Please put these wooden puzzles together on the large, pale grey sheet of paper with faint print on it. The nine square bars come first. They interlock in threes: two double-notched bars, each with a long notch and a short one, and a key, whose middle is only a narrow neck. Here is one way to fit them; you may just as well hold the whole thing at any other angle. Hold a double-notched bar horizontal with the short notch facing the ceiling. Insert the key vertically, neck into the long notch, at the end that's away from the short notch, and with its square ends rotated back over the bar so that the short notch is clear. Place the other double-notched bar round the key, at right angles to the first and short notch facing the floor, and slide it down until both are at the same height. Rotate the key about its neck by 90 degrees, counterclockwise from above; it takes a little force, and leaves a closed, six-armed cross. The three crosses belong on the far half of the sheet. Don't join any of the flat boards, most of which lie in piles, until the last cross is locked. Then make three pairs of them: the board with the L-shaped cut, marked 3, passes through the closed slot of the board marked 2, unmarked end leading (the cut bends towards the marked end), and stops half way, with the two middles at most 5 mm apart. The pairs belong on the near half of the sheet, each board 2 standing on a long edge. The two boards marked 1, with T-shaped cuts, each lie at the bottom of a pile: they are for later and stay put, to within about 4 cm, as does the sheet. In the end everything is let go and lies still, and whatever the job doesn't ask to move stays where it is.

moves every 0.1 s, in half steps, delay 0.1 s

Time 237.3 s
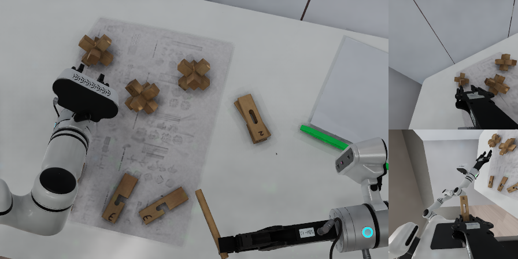C573 R506668263401501487501600501027e578643229 L450722345498560580585544469034e407643272

L500502514
L503502516502500500500
L503502516504500497500
L503500516
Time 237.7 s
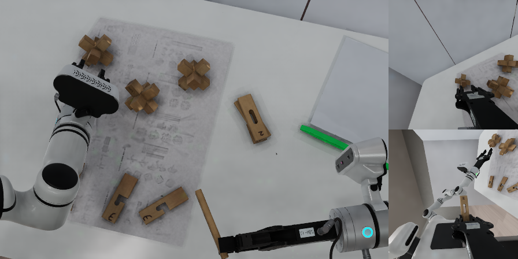C573 R506668263401501487501600501027e578643229 L450723348498559581585543470034e408644272

L500500510
L499498506
hold
hold
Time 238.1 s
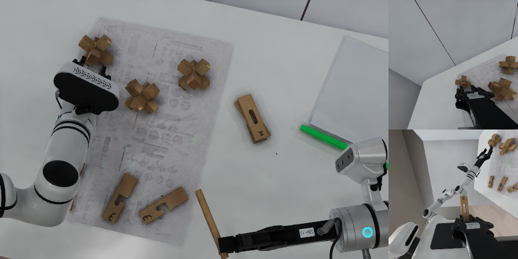C573 R506668263401501487501600501027e578643229 L451723349499558581585543470034e409644272

L495506515502498502500
L488514524503498504500
L488514526503498504500
L495506517
L500506514
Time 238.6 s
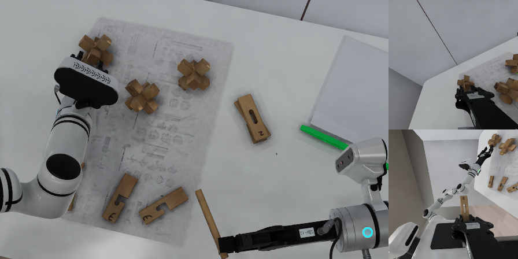C573 R506668263401501487501600501027e578643229 L448725353497557582585545472034e411645272

L504508513
L502508514
L502506512
L502506512
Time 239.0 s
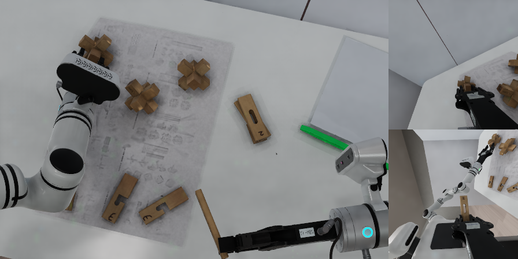C573 R506668263401501487501600501027e578643229 L449727356497557582585545472034e413645273

L504508511500502500500
L505506507
L503502504
L504500501500502498466
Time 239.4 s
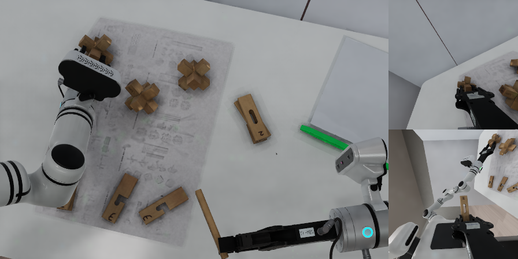C573 R506668263401501487501600501027e578643229 L449728358497557582585545472034e414645273

L502500502500502498466
L498498502502500500479
L496498501502498502482
L496500499500500502482
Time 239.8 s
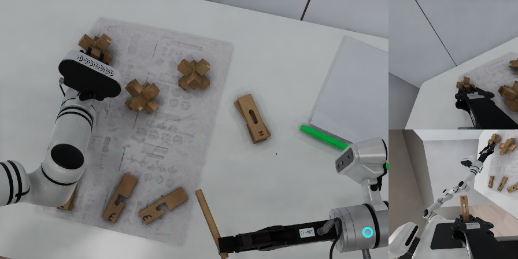C573 R506668263401501487501600501027e578643229 L450728358498557582585544471019e414645273

L500500500500500500482
hold
hold
hold
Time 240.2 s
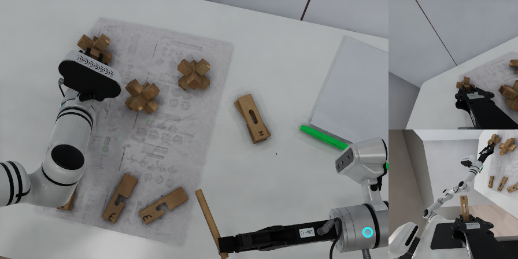C573 R506668263401501487501600501027e578643229 L450728358498557582585545471019e414646273

hold
L502500500499506506490
L502498502500510514490
L502498502499512518490
L502498502499512518490
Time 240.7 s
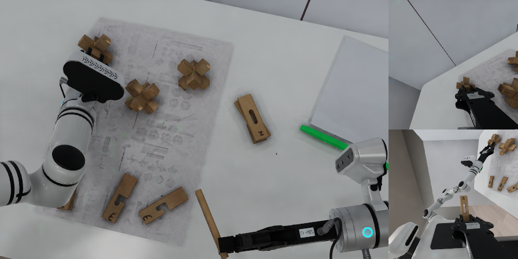C573 R506668263401501487501600501027e578643229 L450728357498557582580550467019e415645273

L502498502499514518490
L500500502499514518490
L498500502500508510490
hold
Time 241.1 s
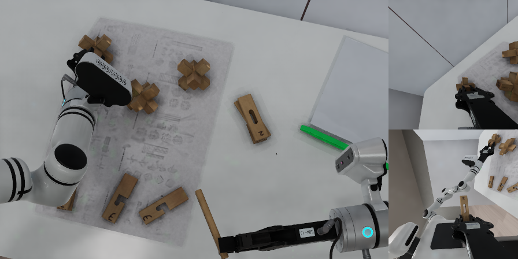C573 R506668263401501487501600501027e578643229 L450728358498557582570559460019e416644275

hold
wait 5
L500500500500500502514
L500500500500500502514
L504492485500500498512
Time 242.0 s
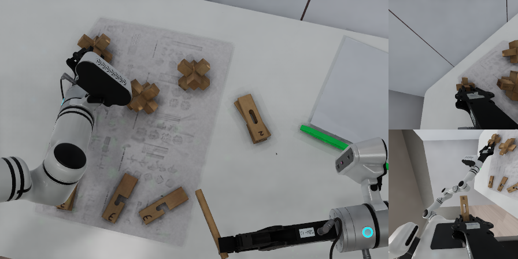C573 R506668263401501487501600501027e578643229 L450728358498557582569560460024e415643275

L509486470
L506480464494496489500
L506478464490492479500
L501480473489488471500
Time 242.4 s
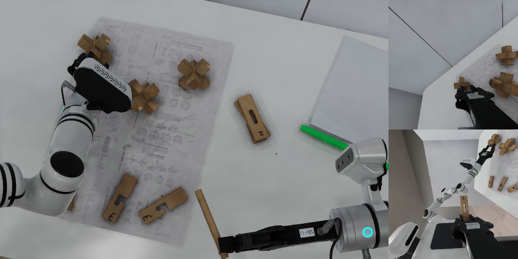C573 R506668263401501487501600501027e578643229 L452725352500560580573554459031e411642275

L500488478489486469500
L501492482489486469500
L505494481486488468500
L505496483486488468500
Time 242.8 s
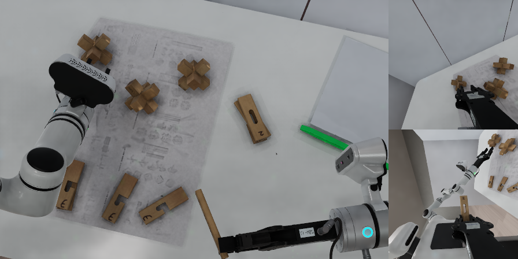C573 R506668263401501487501600501027e578643229 L453723348507565575587533463031e404639274

L504496485486486468500
L505498483486486468500
L504498485486488468500
L504500485486488468500
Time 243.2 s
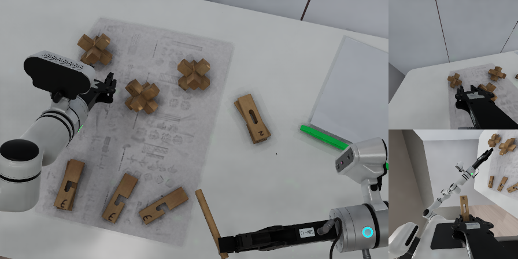C573 R506668263401501487501600501027e578643229 L455722344517570570595508470031e397638271

L504498487486486468500e471504473
L505500485486486468500
L505500485486486468500
L505502485486488468500
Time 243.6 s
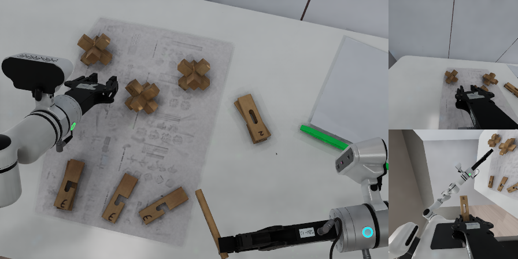C573 R506668263401501487501600501027e578643229 L457722341527571565596482479031e392638266

L508500486486488468500
L504504487486486468500
L506502489486486468500
L506504489486486468500
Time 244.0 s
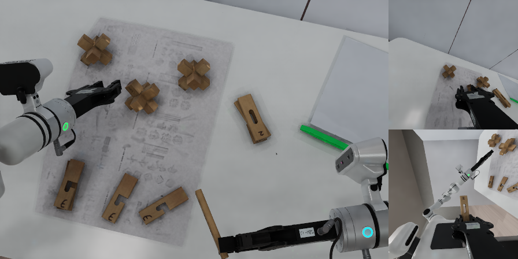C573 R506668263401501487501600501027e578643229 L460722338539570560590458490031e388638262

L510504490486488468500
L510508490486488468500
L512508490487488470500
L507506493491492481500
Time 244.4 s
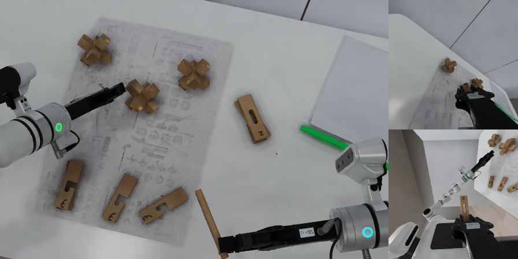C573 R506668263401501487501600501027e578643229 L462722336549565558578438503031e387639259

L508506501497496492500
L511506504
L515504505499500496500
L515504507499500494500
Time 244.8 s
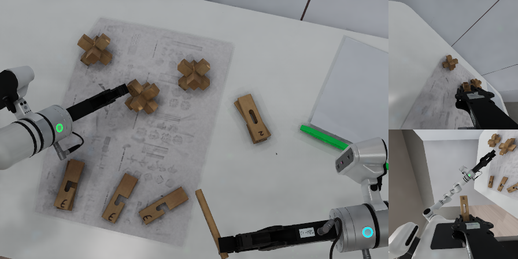C573 R506668263401501487501600501027e578643229 L464723336552563557574433507031e388641258

L513506504
L508504501
L504500499
hold
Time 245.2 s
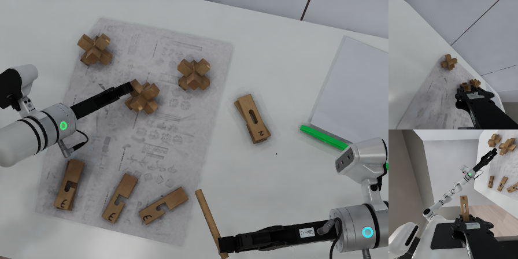C573 R506668263401501487501600501027e578643229 L466724337553563557573432507031e390641260

hold
L509510507
L515518514
L514518512
L512514510
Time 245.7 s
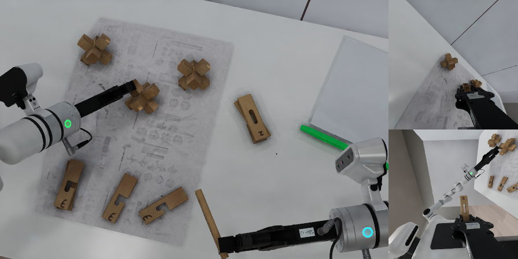C573 R506668263401501487501600501027e578643229 L467726339553563557573432507031e392643261

L510512508
L512510508
L512510508
L507506505
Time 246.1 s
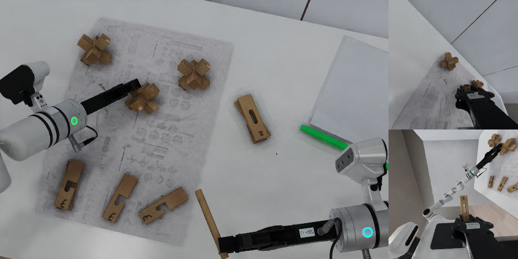C573 R506668263401501487501600501027e578643229 L469728341553563557573432507031e395644263

L507504505
L507506505
L507504503
L504502501
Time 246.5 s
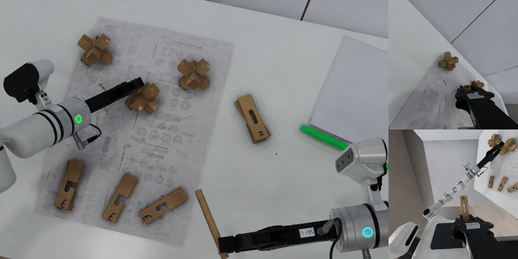C573 R506668263401501487501600501027e578643229 L470729342553563557573432507031e397644264

L502500502498500500469
L502500500498500500469
L498500502500500500481
L498500500500500500482
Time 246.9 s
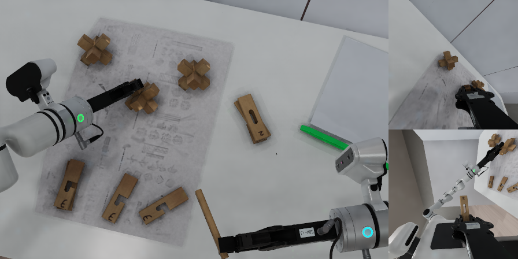C573 R506668263401501487501600501027e578643229 L471729342553563556572432508019e397644264

L498500500500500500482
L500500500500500500482
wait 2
L506496499497496505490
L514490500491494508490
L508494499488490512490
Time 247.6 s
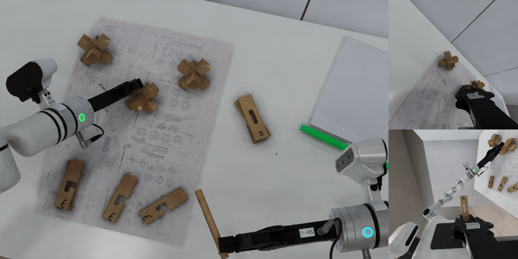C573 R506668263401501487501600501027e578643229 L471729342551565556574433511019e398644265

L496500501488488514490
L494502501490490512490
L498498502495496505490
hold
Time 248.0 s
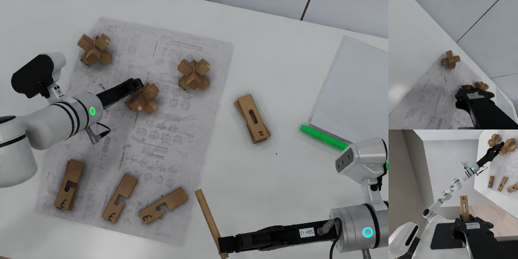C573 R506668263401501487501600501027e578643229 L471729342541573554578441521019e399641269

hold
hold
hold
L500500500500500500514
L500500500500500500514
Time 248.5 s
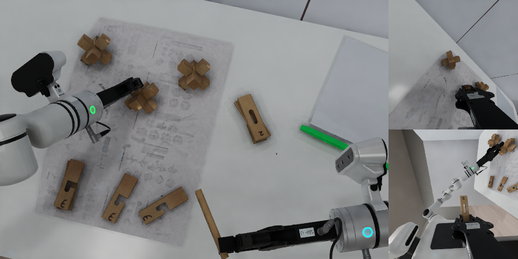C573 R506668263401501487501600501027e578643229 L471729342541574554578441521019e399641270

L500500500500500500512
hold
hold
hold
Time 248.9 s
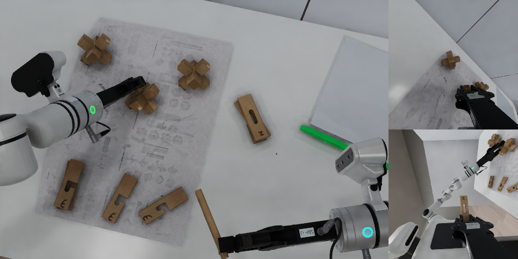C573 R506668263401501487501600501027e578643229 L471729342541574554578441521031e399640270

hold
L494488491
L487476482
L479474459497508509500
L476478441493518515500
L484484454494516513500
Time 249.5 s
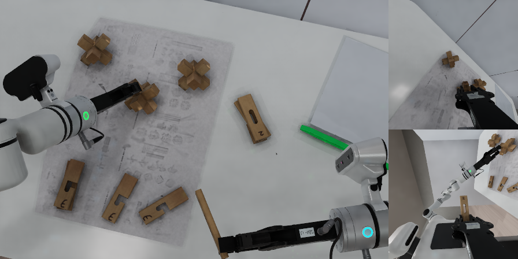C573 R506668263401501487501600501027e578643229 L468725335541576551580444519031e394637269

L485486458495518517515
L487492437490526522515
L488492433490530524509
L489492439490530524500
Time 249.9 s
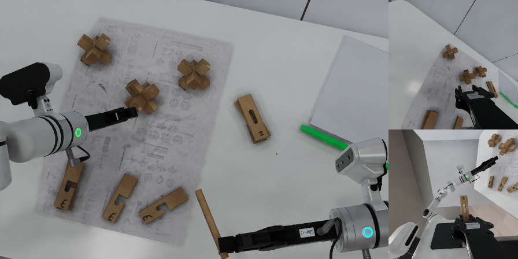C573 R506668263401501487501600501027e578643229 L466724323537584539589456509045e392626275

L491496437488530524500
L494494440490530524500
L494496440490530524500e529466527
L495498438490530522500e533474525
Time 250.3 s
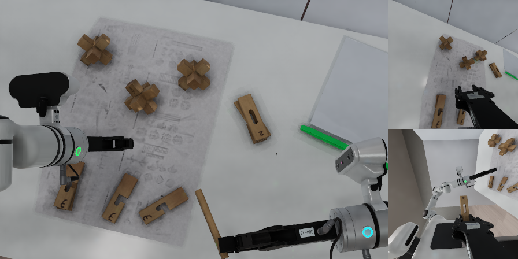C573 R506668263401501487501600501027e578643229 L463723309529593524596472493045e397615282

L495500436488528522500
L495500436488530524500
L497502436490532524500
L498506440489528520500
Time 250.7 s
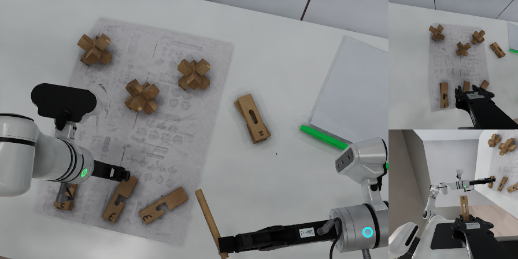C573 R506668263401501487501600501027e578643229 L461724296516598511596488474045e405610287

L501504457492518514500
L501506469494514511500
L498508468494516511500
L499508470496514511500
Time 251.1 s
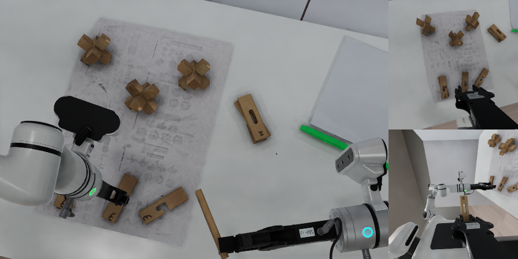C573 R506668263401501487501600501027e578643229 L460725288506600504592496462045e412610290

L500506476495510509500
L500506478495508507500
L500504490499506504500
L499508494
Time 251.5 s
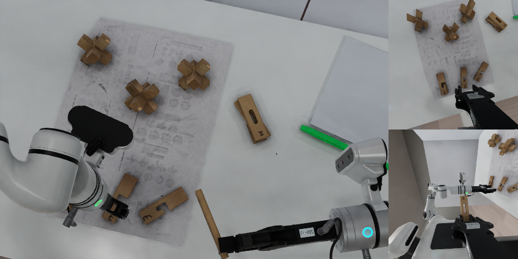C573 R506668263401501487501600501027e578643229 L460726283501600501590499456045e417611291

L499512496
L499516496
L501518496
L501514496
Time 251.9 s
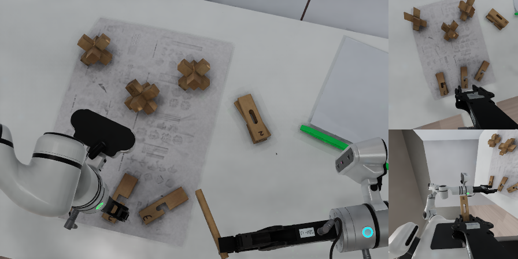C573 R506668263401501487501600501027e578643229 L460728283500600501589500455045e418612291

L501506496
hold
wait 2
L502516498
L502526498
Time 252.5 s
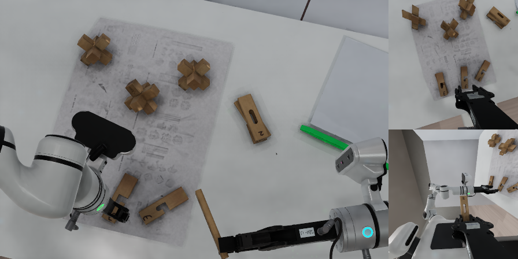C573 R506668263401501487501600501027e578643229 L460729283500600501589500455045e418614290

L499528496498502500500
L499516496
L500512498
L502514498
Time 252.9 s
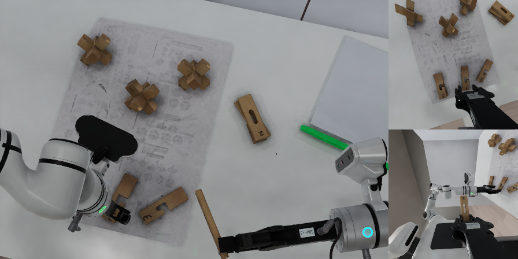C573 R506668263401501487501600501027e578643229 L460734282500600500589500454045e419617290

L500516500
L500514498
L500512500
L502512498
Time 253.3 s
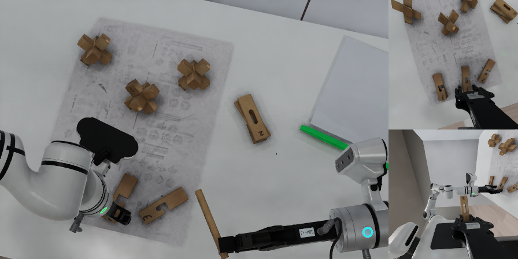C573 R506668263401501487501600501027e578643229 L460736282500600500589500455045e419619289

L500508498
L500506498
L500504500500500500460
L500502500500500500460
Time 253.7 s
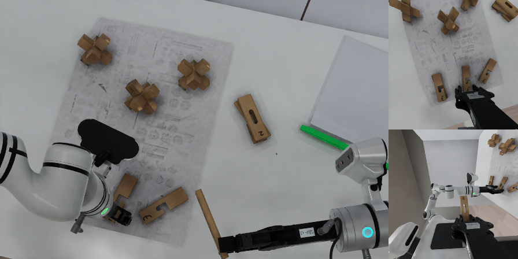C573 R506668263401501487501600501027e578643229 L460738282500600500589500455039e419620289

L500500500500500500467
L500500500500500500474
L500500500500500500474
L500500500500500500474
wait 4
R496506501500504500490 L500486500
R490510502500508502490 L500470500
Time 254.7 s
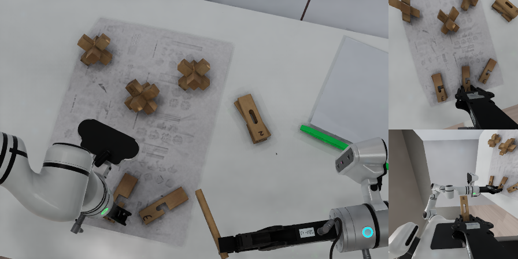C573 R506668263401501487501600501027e578643228 L460737282500600500589500455027e419619289

R488512502500510502490 L502446500498508502490
R484512503500510502490 L501430496497514505490
R486512502500508500490 L504432499499514504490
R482516503500510500490 L501432496497520507490
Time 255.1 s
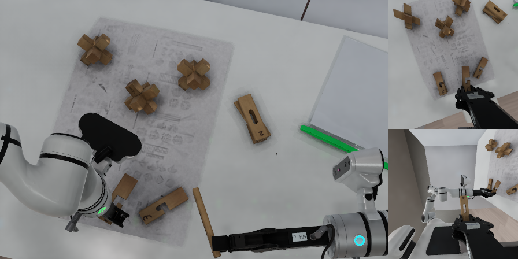C573 R503671264400500494500600501027e578646223 L460727280498600498586500449027e420612291

R476520504500514502490 L501428492493526509490
R478518502500514502490 L503438495495522507490
R476520504500514502490 L503438495497524507490
R473524507500516502490 L502432487493528509490
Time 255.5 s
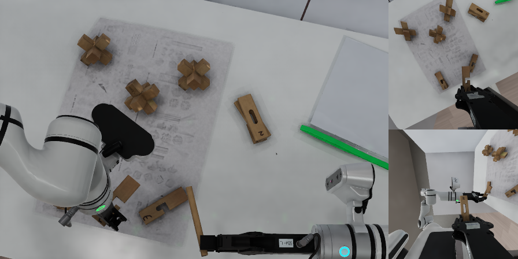C573 R499675265400500503500600501027e578649216 L460714278492600494576502436027e423602292

R478518504500512502490 L505448495495520507490
R480518501500514502490 L503448495497520507490
R476522504500516502490 L500436488493528509490
R480516499500510502490 L505452493497522507490
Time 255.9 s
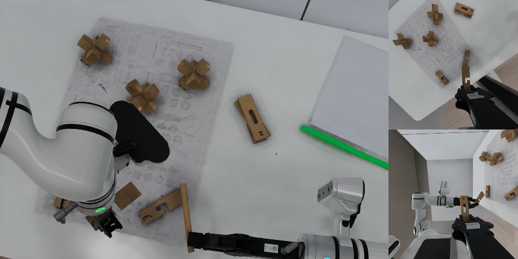C573 R495679266401499514499600501027e575653209 L460702275485598491563503423027e427595292

R484510501500508502490 L506454497497520507490
R484512503500510500490 L504438487493528509490
R488510500500506500490 L507452493495520507490
R490506500500504502490 L507454495497520507490
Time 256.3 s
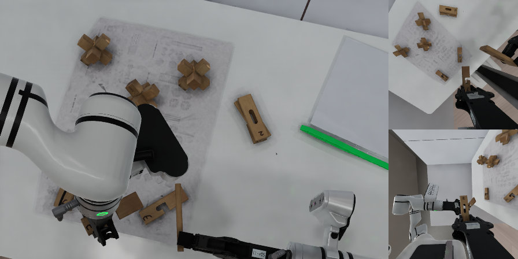C573 R492682266402499520499600501027e572656204 L461692272478597490549502413027e432589291

R492506499500504502490 L506446489493524509490
R494508499 L512452490495520507490
R496504499 L515464493497516505490
L517470493497514505490
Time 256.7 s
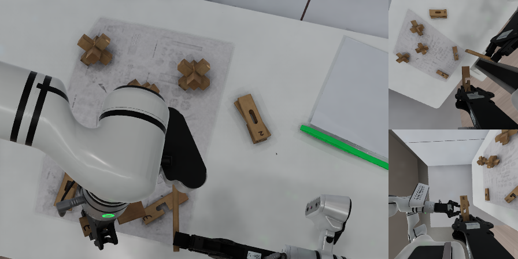C573 R491683267403498522498600502027e571657203 L462683271471595490536501407027e437586290

L517474493497512505490
L513478494498510502490
L509482494498508502490
L506488497498506502490
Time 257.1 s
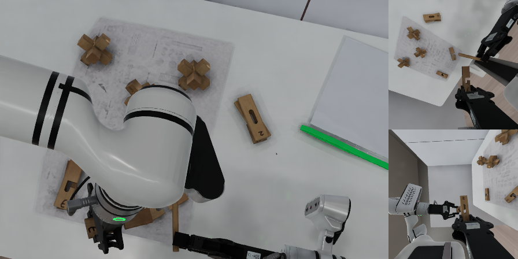C573 R491683267403498522498600502027e571657203 L465678270468594491528500404027e442584289

L510494498
L514498498
L516500499
L516498497
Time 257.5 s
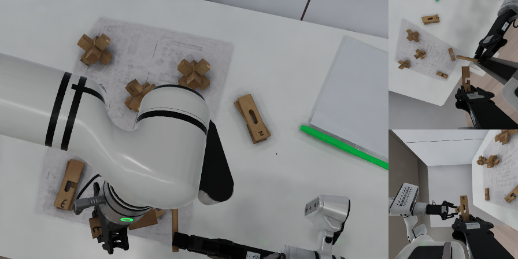C573 R491683266403498522498600502027e571657203 L467677270468594491527500404027e444584288

L512498498
L506498497
hold
hold
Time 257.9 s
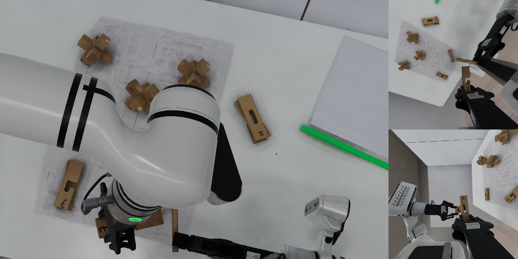C573 R491683266403498522498600501027e571657203 L469677269468594491527500404027e446584288

hold
L512498498496496501490
L522496498494492501490
L522496498496494501490
L515498495
L510498496
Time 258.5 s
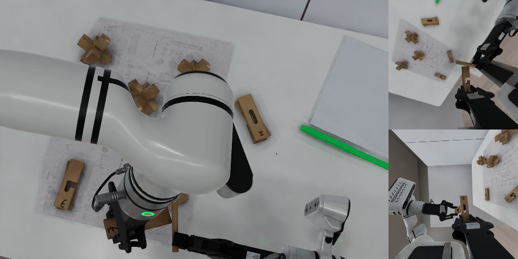C573 R491683266403498522498600501027e571657203 L472676269467594487530497405027e448585287

L508496499
L504498497500502498490
L501500496501502494490
L499504496504500487490
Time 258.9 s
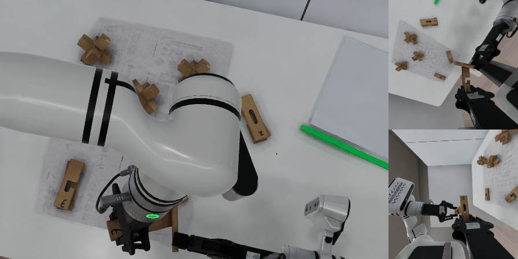C573 R491683266403498522498600502027e571657203 L473676268468594487529497404027e449585287

L497508496505500483490
L497510496506500479490
L497512494506500477490
L497514494506504475490
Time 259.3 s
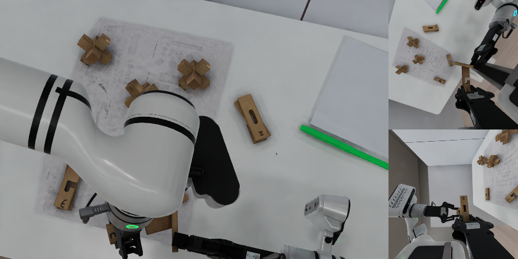C573 R491683266403497522498600502027e571657203 L472678268479597492529498404027e440583289

L497516494504504475490
L498514500502510477490
L499514504503516479490
L503510508502518487490
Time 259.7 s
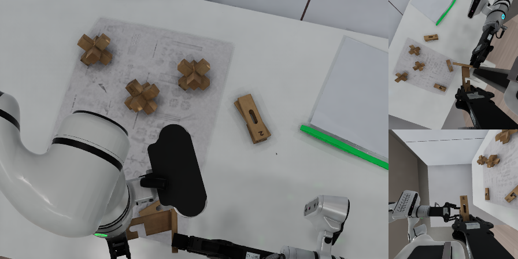C573 R491683266402498522498600502027e571657203 L471681268495600496522497403027e429583290

L506504509499518494490
L506502513498518498490
L506502513498518498490
L505500505498510498490
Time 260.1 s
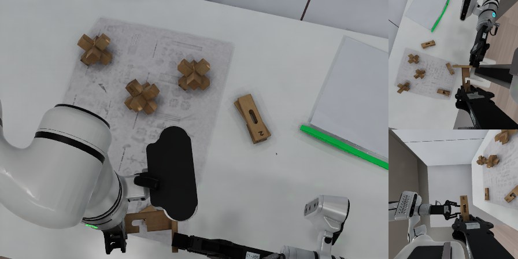C573 R491683266403498522498600501027e571657203 L472682271498600497508497400027e425584290

L506500501498504500490
L507500503500506500490
L511500504
L515500504
